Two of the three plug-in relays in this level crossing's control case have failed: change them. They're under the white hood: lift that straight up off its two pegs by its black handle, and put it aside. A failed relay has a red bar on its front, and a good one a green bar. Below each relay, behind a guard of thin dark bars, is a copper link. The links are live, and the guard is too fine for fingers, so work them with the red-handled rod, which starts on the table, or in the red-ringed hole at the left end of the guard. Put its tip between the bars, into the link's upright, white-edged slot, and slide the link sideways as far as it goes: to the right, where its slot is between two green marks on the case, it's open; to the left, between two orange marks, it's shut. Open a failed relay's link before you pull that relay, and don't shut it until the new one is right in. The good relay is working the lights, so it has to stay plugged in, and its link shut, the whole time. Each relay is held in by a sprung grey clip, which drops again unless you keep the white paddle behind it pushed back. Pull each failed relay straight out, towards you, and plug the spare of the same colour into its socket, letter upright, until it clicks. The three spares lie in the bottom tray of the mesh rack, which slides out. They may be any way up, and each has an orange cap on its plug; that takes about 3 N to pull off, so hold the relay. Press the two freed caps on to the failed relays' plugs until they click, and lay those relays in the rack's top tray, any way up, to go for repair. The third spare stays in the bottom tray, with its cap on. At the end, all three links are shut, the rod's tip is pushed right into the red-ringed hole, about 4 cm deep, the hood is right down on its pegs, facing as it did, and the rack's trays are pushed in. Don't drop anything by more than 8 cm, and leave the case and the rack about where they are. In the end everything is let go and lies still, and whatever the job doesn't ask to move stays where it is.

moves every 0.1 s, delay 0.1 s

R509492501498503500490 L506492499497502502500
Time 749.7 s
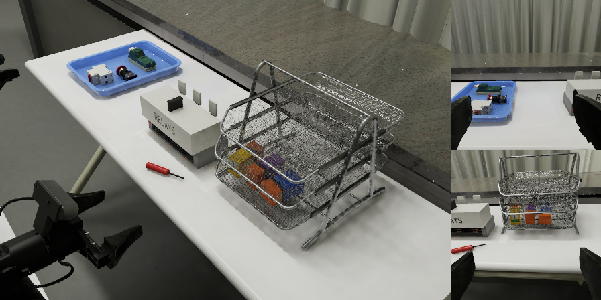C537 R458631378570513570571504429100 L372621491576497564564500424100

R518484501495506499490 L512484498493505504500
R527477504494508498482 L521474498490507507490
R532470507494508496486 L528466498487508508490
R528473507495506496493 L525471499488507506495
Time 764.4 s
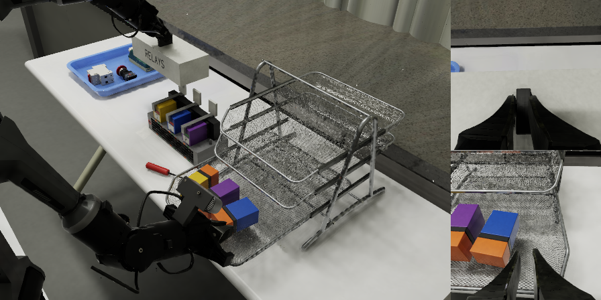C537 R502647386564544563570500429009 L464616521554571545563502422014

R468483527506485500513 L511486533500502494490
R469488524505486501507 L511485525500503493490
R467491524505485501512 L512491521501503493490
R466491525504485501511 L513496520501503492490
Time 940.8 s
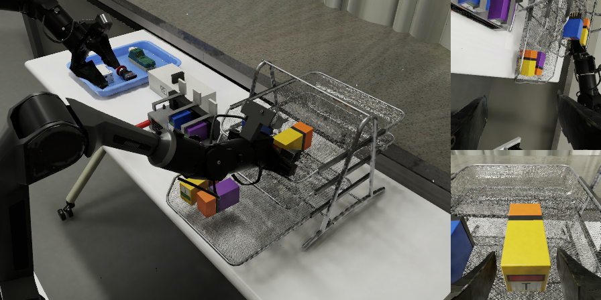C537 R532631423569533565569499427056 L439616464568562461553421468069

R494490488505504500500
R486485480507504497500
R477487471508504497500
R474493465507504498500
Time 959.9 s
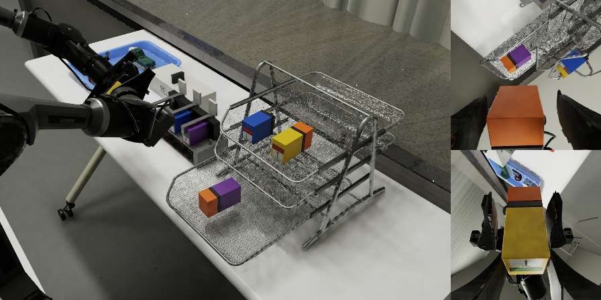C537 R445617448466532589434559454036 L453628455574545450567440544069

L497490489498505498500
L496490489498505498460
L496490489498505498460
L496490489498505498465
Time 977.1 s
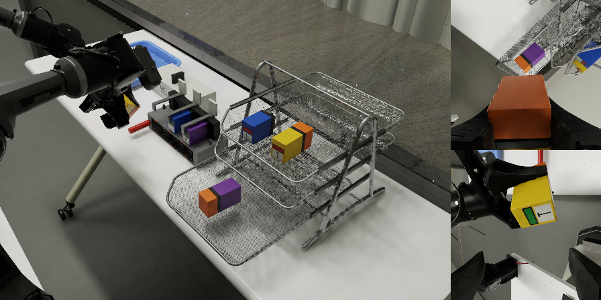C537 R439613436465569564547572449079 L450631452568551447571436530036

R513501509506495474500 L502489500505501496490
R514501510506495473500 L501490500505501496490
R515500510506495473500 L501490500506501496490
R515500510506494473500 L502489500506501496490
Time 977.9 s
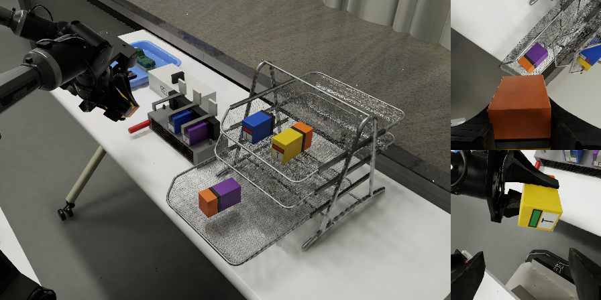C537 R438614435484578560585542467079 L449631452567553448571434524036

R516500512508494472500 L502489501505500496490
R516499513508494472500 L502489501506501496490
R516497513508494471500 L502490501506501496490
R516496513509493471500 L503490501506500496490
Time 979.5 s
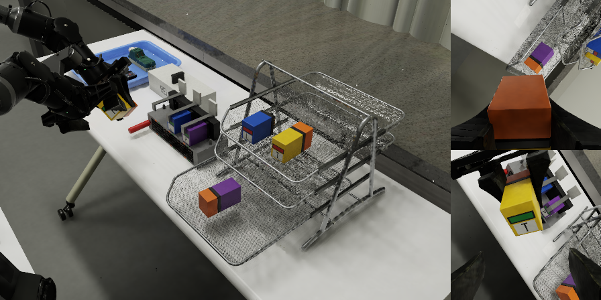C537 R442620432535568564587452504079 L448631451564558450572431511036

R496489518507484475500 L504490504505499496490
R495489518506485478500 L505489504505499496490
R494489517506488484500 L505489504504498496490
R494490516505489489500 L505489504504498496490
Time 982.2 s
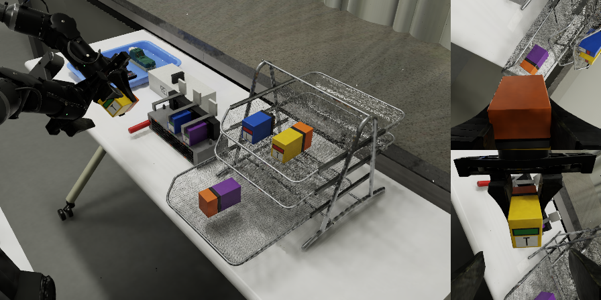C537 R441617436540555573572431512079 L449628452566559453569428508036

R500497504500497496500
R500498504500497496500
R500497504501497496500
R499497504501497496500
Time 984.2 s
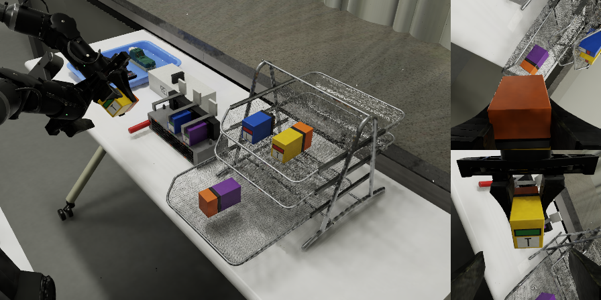C537 R441618436540555573572432512079 L449628452566559453569428508036

R501497504500498496500
R501497504500498496500
R501497504500497495500
R501497504500498495500
R501496504500498495500
R501496504500498496500
R502496504501498496500
R502496504501498495500
R504500513500497494487
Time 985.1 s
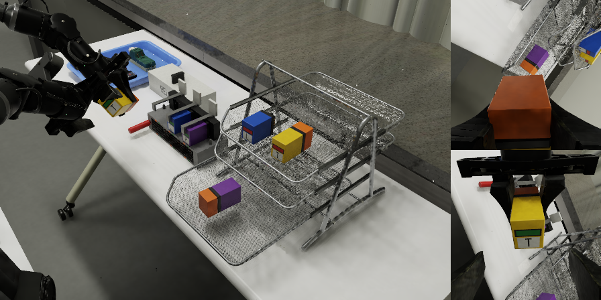C537 R441618436540555573572432512079 L449628452566559453569428508036

R506503520500497493487
R506502520500497493493
R506498520501498494492
R506495519502498495492
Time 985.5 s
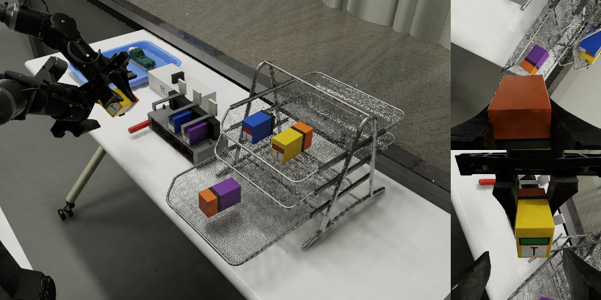C537 R441621440541556573570430515066 L449628452566559453569428508036

R506495519502498496495
R506495516502498496500
R505494514502498496500
R505493513503498496500
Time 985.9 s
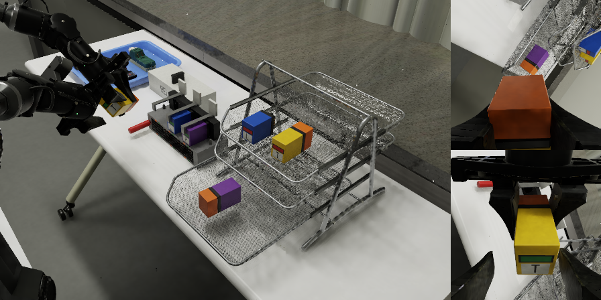C537 R442623444541556572569429516060 L449628452566559453569428508036

R505492513503498496500
R505492513503499496500
R505491512503499496500
R505491509503499497500
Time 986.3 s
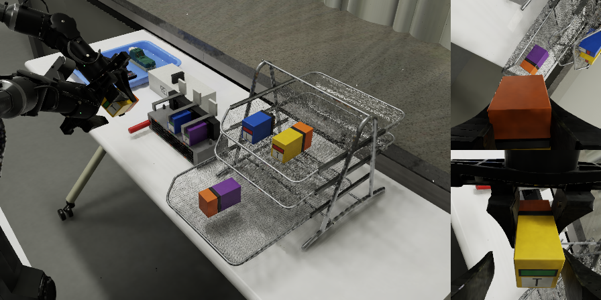C537 R443624447541555573569429516060 L449628452566559453569428508036

R504490506502499497500
R504489505502499496500
R504489504502499496500
R504490503502499496460
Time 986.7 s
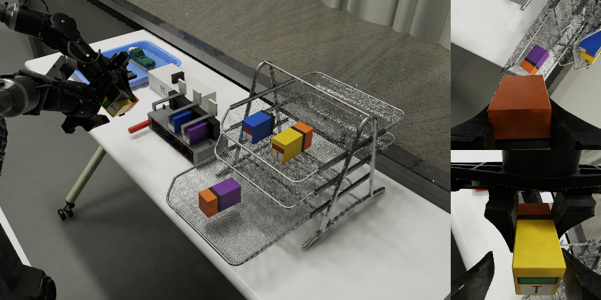C537 R443624448540555573569429516060 L449628452566559453569428508036

R504490503502499496460
R502491503502498496475
R501493502501498497485 L501498501
R501492502501498497485 L501498501
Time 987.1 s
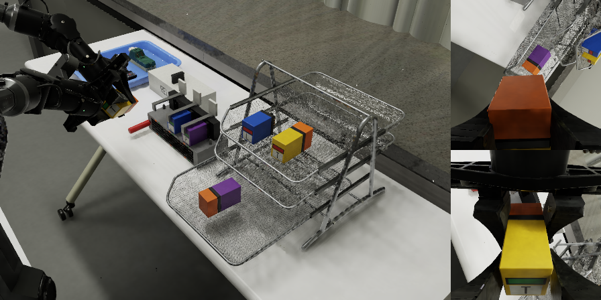C537 R444623448541554573569429515036 L448629452565560453570429507036

R501492502501498497485 L501498501
R500493502501498497490 L501498501
R500492502501498497490 L501498501
R500493502501498497490 L501498501
R500493502501498497490 L501498500
R501493502502498497490
R501493502501498497490
R500493502501498497490
R500493502501498497490
R500492502501498497490
R500493502501498497490
R500493502501498497490
R501493502501498497490
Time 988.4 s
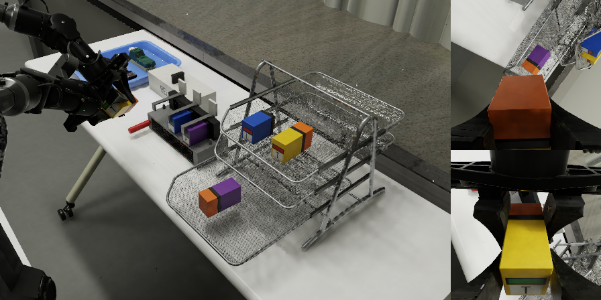C537 R444623448541554573568428515036 L448629452566559453570428507036

R501493502501498497490
R500493502501498497490
R500493502502498497490
R500493502501498497490
R500494502501498497490
R500494502501498497490
R500493502501498497490
R500494502501498497490
R500494502501498497490
R500493502501498497490
R500494502501498497490
R500494502501498497490
R500494502501498497490
R500494502501498497490 L500500500500500500521
R500494502501498497490 L500500500500500500521
R500494502501498497490 L499501500500500500513
R500494501501499497490 L497508500
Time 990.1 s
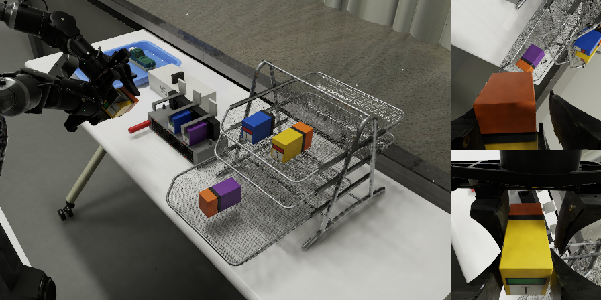C537 R444623449541554573568428515036 L450626452567557453568427509055

R500494501 L496509500
R500495501 L496509500502501503500
R500495501 L496510500502501503500
R500495501 L496509500502501502500
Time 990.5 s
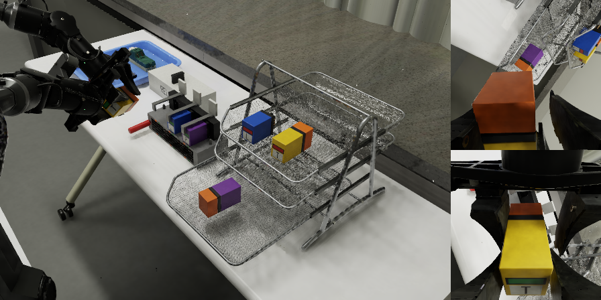C537 R444623449542554573567427515036 L450626452568557453568427509055

R500495501 L497511505502502502500
R500495501 L499512509502502502500
R500495501 L499512509502502502500
R500495500 L500513510502501502500
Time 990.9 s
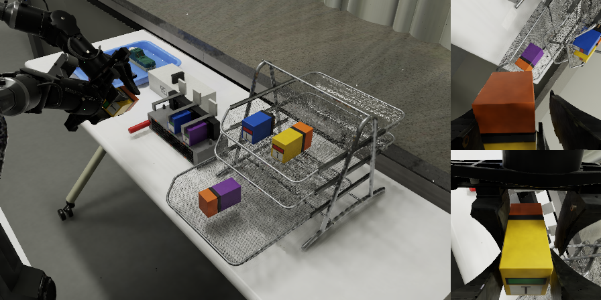C537 R444623449542554573567427515036 L450626452567557452568427509055

R500496500 L501514512503500502500
R500496500 L502515514503500502500
R500496500 L502515515503500502500
R500496500 L502516516503499502500
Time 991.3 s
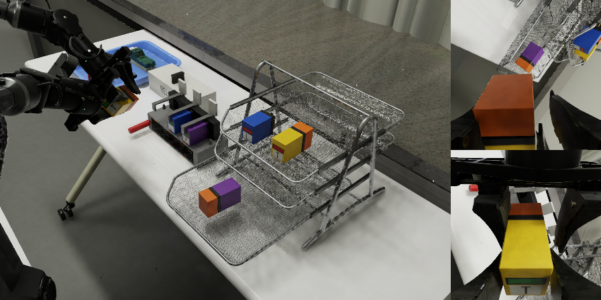C537 R444623449542553574567427515036 L450626453566556451568427508055

R500497500 L501515513503499502500
R500497500 L501514510503500502500
R499497500 L500513508503500502500
R499497500 L500513507503500502500
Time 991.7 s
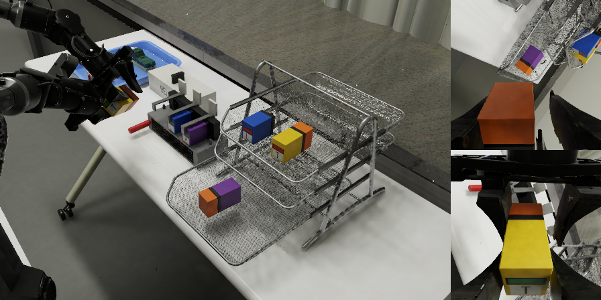C537 R445622449542553574566427515036 L450626455566556451568427508055

R499496500 L500513508503500502500
R499497500 L500513508503499502500
R499497500 L500513508503499502500
R499497500 L500513508503499502500
R499497500 L500513507503499502500
R499497500 L500513508503499502500
R499497500 L499513507502500502500
R499497500 L499512506502500502500
R500497500 L499512505502500502500
R500497500 L499511504502500502500
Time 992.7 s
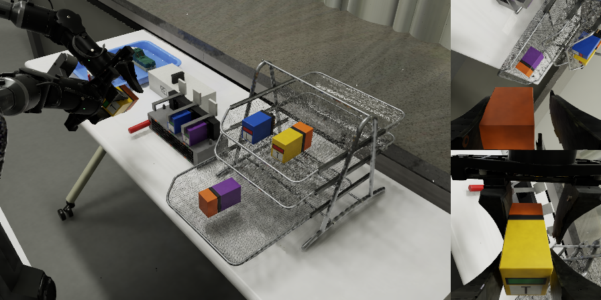C537 R444622449542553574566427516036 L451627456567557451568427508055

R500498500 L499511504502500502500
R500497500 L499511504502500502500
R500497500 L499511504
R500497500 L499511504502500502500
R501497500 L499510503
R501497500 L498508501
R502498500 L498506499
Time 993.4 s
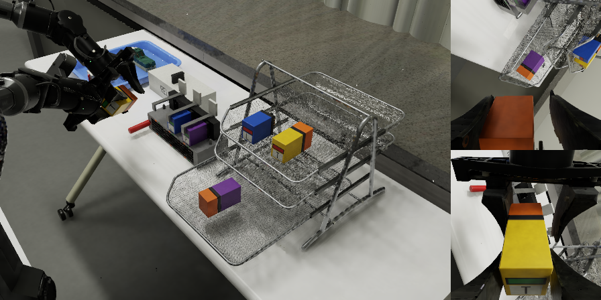C537 R444622449542553574566427516036 L451628457567557453568427508055

R502498500 L497505498
R502497500 L497505498
R502497500 L497505498
R502498500 L497505498
R502498500 L497505498
R502497500 L497504498
R503497500 L498504498
R503498500 L498503498
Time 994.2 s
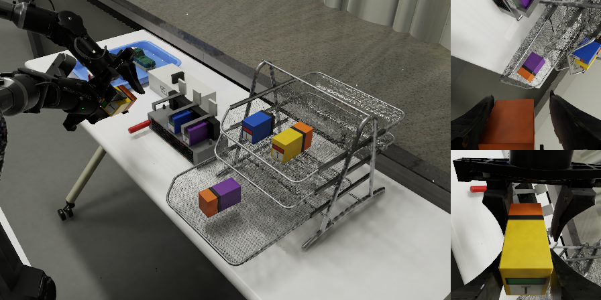C537 R444622449541553574566427516036 L451628458567558453568427507055

R503498500 L498503498
R503497500 L498502498
R503497500 L497504499500498500500
R503498500 L495505501500496500500
R503498500 L494504502500495499500
R503498500 L495499501499494497500
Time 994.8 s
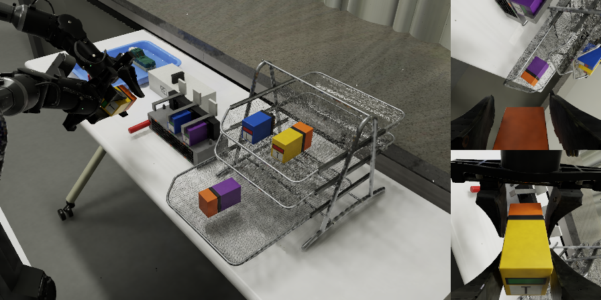C537 R443622449541553574566427516036 L450632459567559456569428509055

R503497500 L497495499499496497500
R504497500 L498494498
R504498500 L498494496
R503498500 L498494495
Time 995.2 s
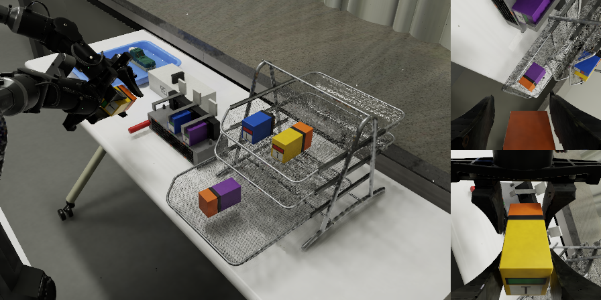C537 R443622449541553574566427516036 L449632461571558460567427512055

R502498500 L498495495499501499464
R503498500 L498494495499501499464
R503498500 L498494495499501499480
R504497500 L497496494499502500486
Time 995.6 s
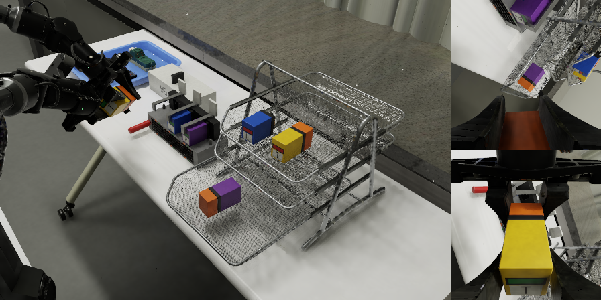C537 R443623449541553574566427516036 L450632461571558460567427513035

R504497500 L497496494499502500486
R504497500 L497495494499502499486
R504497500 L497496494
R504497500 L497496494
R504497500 L497496494
R504497500 L497496494
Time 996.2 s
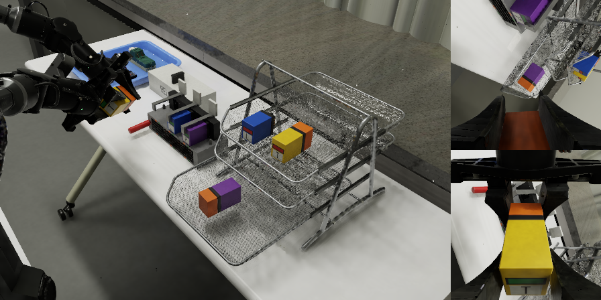C537 R443623449541553574566427516036 L450632461571558460567426512035

R504497500 L497495494
R504497500 L497496494
R504497500 L497496494
R504497500 L497495494
R503497500 L497496494
R503497500 L497496494
R503497500 L497496494
R503497500 L497496494
R503497500 L497496494
R503497500 L497496494
R503497499 L497496494
R503497499 L498497494
R503498499 L498498494
R503499500 L498498494
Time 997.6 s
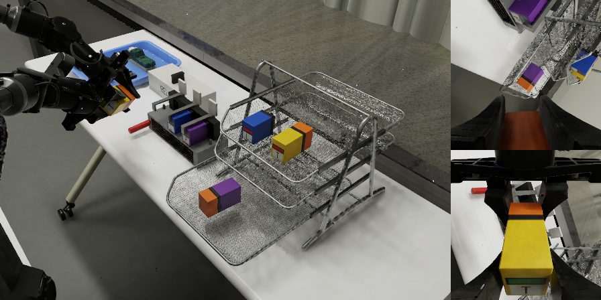C537 R443622449541553574566427516036 L450631461572557461566426512035

R503499500 L498498494
R503499500 L498499494
R503499499 L498498494
R503499499 L498499494
R503499500 L498499494
R503499500 L498498494
R503499500 L498498494
R503499500 L498499494499502501514
R503499500 L498499494499502501514
R502499500 L498499494499502501509
R498500500 L500500497
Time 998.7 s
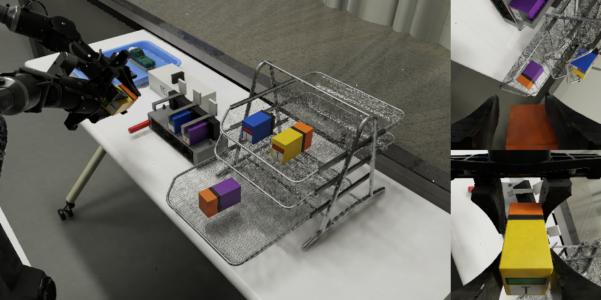C537 R444622449542553574566427515036 L449630460571557459566426513047

R497500500
R496500500
R496500500
R496500500
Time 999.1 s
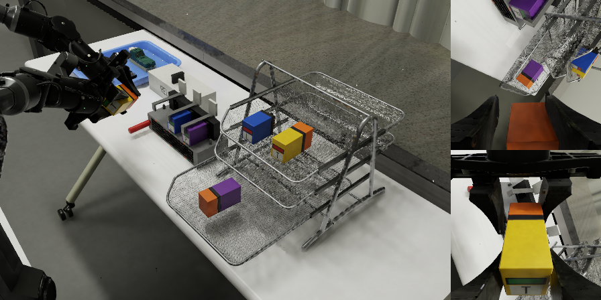C537 R445622449542553574566427515036 L449630460571557459566426513047

R496500500 L500500498
R496500500 L499499497
R497500500 L499499497
R498500500 L499500498
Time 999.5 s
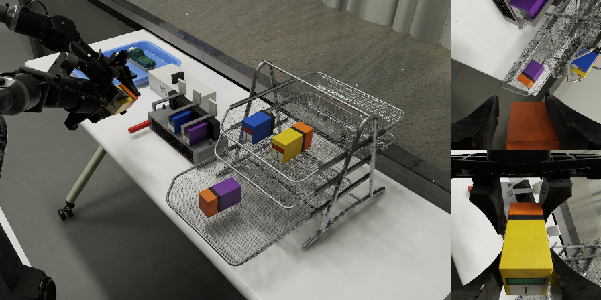C537 R444622449542553574566427515036 L449630459571558459567427512047

hold
hold
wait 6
L500500500500500500473
L500500500500499500473
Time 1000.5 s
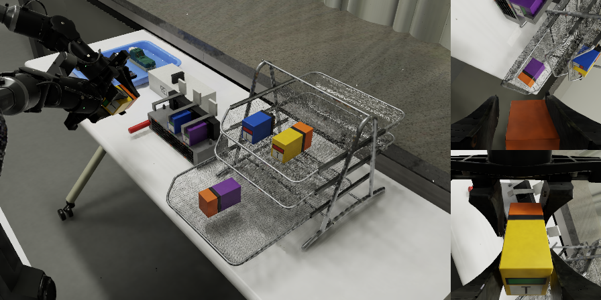C537 R444622449541553574566427516036 L449630459571557459567427512041

L500501500500500500485
L500502500500500500485
L500502500500500500485
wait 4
R502498498 L502502506501498500490
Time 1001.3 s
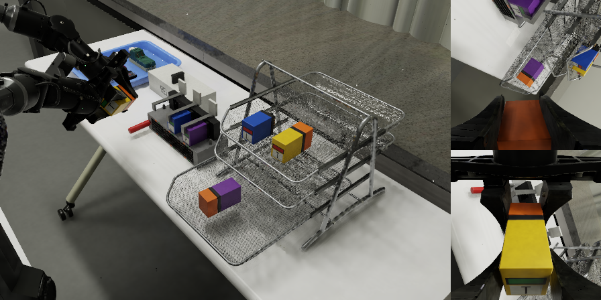C537 R443622449541553574566427516036 L449630459571557459566426512036

R503497496500502499490 L504504512502495500490
R501496492 L506505518503494500490
R498495487500501500490 L508506524504492499490
R496494483 L508510532504498499490
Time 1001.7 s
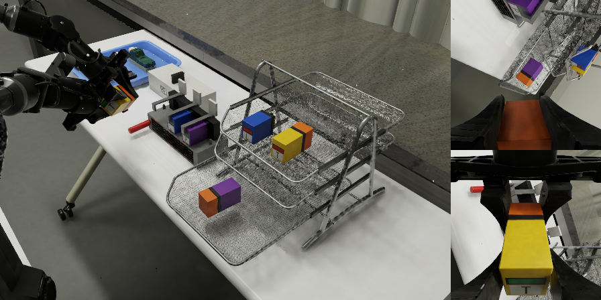C537 R443622448541553574566427516036 L449630459572557459566426512036

R494495482500499501490 L509515542503503499490
R494502488 L508510536508507497490
R493510493497498501490 L507499526514509494490
R493512497496499501490 L506492519518509492490
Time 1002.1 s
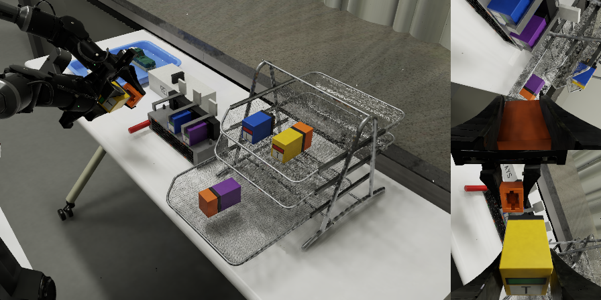C537 R444617444543550575566426513036 L451634471572558462565424506036

R493512498497499501490 L506490517520509491490
R493514501497499505490 L506490518520508491490
R493515504498498510490 L506490520521508491490
R492518508499498516490 L507490522522507492490
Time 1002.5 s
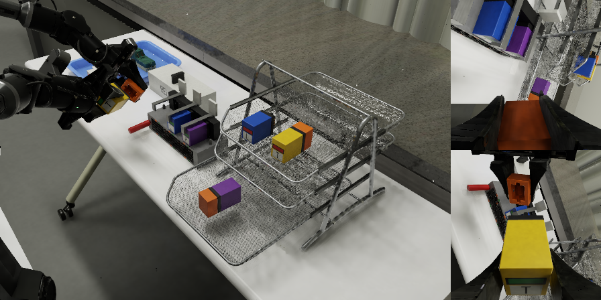C537 R444618443542552574567427513036 L452632474573559465557420482036

R490519513501497521490 L508490524523506492490
R488519517503497524490 L508490525523506492490
R487519520505496525490 L508490526523506492490
R486518522508497526490 L508490526523506492490
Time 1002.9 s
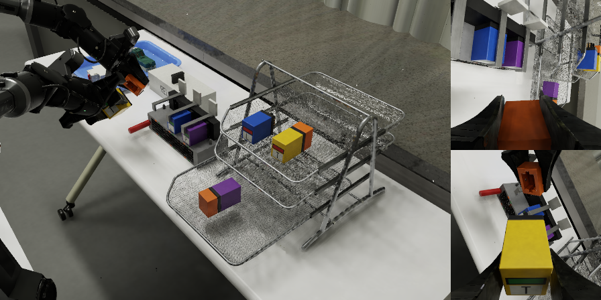C537 R444622445532559574580442512036 L453630479574560470546422458036

R485516523510497526490 L508490526523505492490
R484514524513499526490 L509489527523505492490
R485514524515500525490 L509489527524505492490
R486514525517503524490 L509488528524505493490
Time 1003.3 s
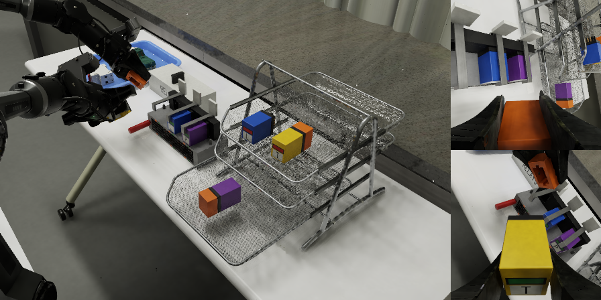C537 R443628449518560578592462508036 L455628484575561475535431437036

R488511526518505524490 L509488528524505493490
R490509527520509522490 L509487529524504493490
R491508528522512521490 L509486529525504493490
R494507528522516517490 L517498528522503494490
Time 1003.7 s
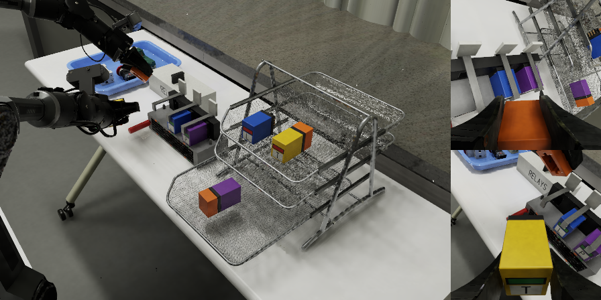C537 R440634455511554583598481500036 L456627489576562481523446419036

R497506528522520514490 L525509527519502494490
R502505526519524508490 L527516523513499495490
R506504523517527504490 L526516519508497496490
R509503520515529500490 L519503513504496496490
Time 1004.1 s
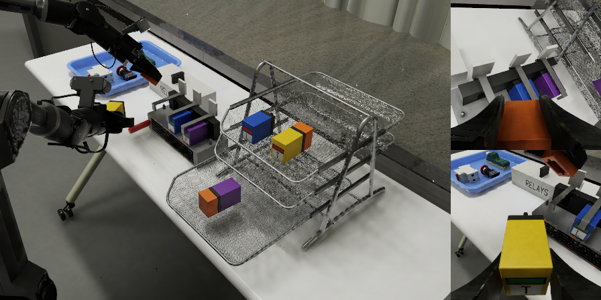C537 R436641463518544588598496482036 L462633494577563486517460410036

R511499519513530497490 L513492510503496495490
R512497515511531496490 L508486510503496495490
R513497511509531495490 L507484510503496495490
R513498508507531495490 L507485510503496495490
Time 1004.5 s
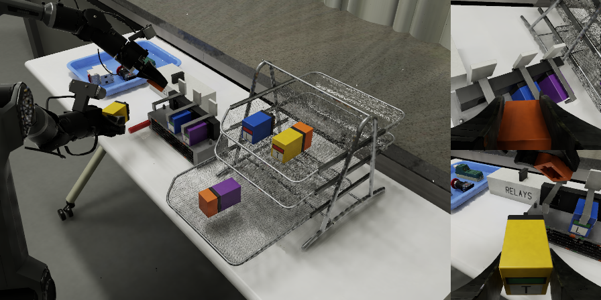C537 R435646471541538583590498457036 L464637494577563486516460410036

R512499505505531496490 L506486510503496495490
R513501505504527497490 L506486510503496496490
R513502505503523497490 L506486510503496496490
R513502504502518497490 L506487510502496496490
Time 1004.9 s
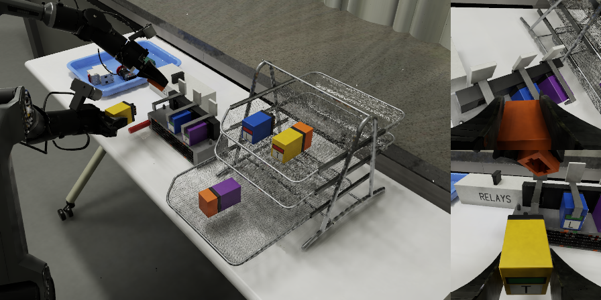C537 R437650476562535570575499434036 L464636495577562486516460410036

R511498501502514497490 L505487510503496496490
R510496499502510496490 L505487510503496496490
R509493498502507496490 L505487509503496496490
R509492498502505495490 L505487510503496496490
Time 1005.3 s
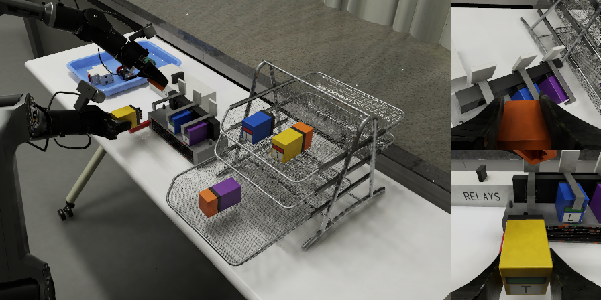C537 R438655480569536563568500426036 L464636495577562487516460410036

R509491499502504495490 L505487510503496496490
R510491499502504495490 L505487509502496496490
R510491500502504495490 L505487509502496496490
R509489499503504496490 L505487509503496496490
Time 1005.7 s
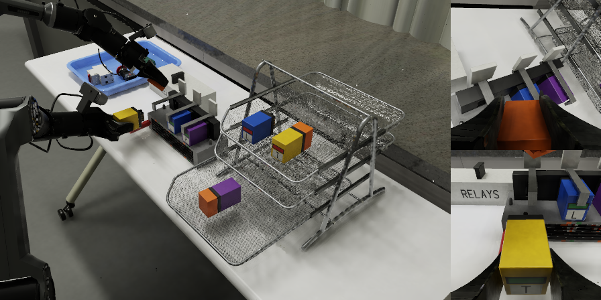C537 R439657481569536562567499426036 L464636495577562487516460410036

R507487497503504496490 L505487510503496496490
R506486496503503496490 L505487510503496496490
R505485495502503495490 L505487509503496496490
R505485495502503495490 L505488509503496496490
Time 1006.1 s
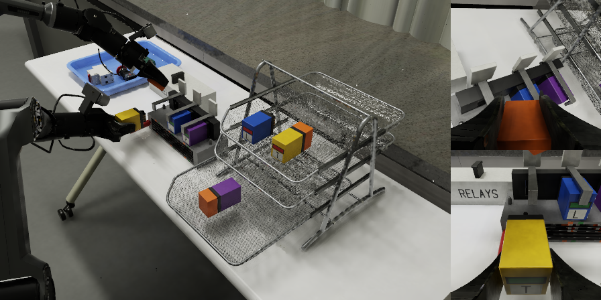C537 R440658482570536562566499425036 L465636495577562487516461410036

R505485495502503495490 L505488510502496496490
R506484495503503496490 L504487509502496497490
R505484495503503496490 L504488509502496497490
R505485495502503496490 L504488509502496497490
R505485495502503496490 L504488509503496497490
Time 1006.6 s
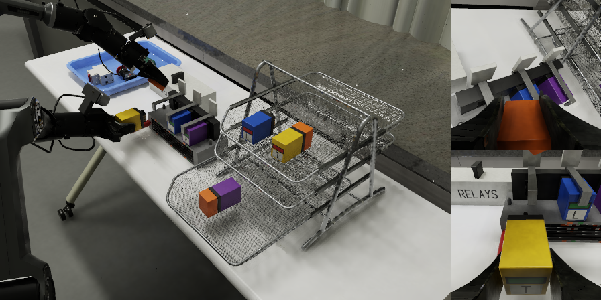C537 R440658482570536561566499425036 L465636495577562487516460410036

R504486495502503496490 L504488509503496497490
R504486495503503496490 L504487509503496496490
R504486495503502497490 L505487510503496496490
R504486496503502497490 L504488510503496496490
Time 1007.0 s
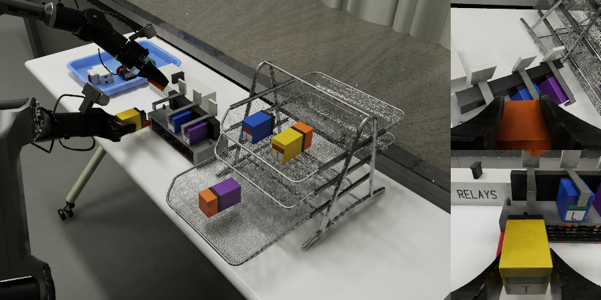C537 R440658482571536561566498425036 L465636495577562487516460410036

R504486496503502497490 L504487509502496496490
R504487495502502497490 L504487509502496497490
R504487495502503497490 L504488510502496497490
R504487495502503497490 L504488510502496497490
